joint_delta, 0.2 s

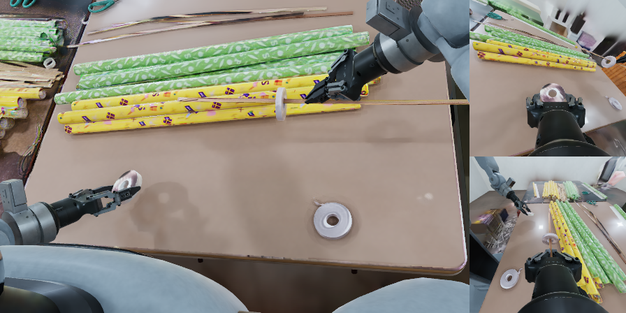R joints -24 46 -15 84 18 -19 -72, 493 -102 160, 3 75 -66, 100 -4 0, 6. L joints 101 4 0 -117 -95 -20 0, 357 280 55, 66 -42 -62, -20 -90 39, 75. Camera -4 -202 845, 46 27 -84, 13 -96 -24

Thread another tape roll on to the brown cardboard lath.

R500500500500500500500494 L469459468542393575608483
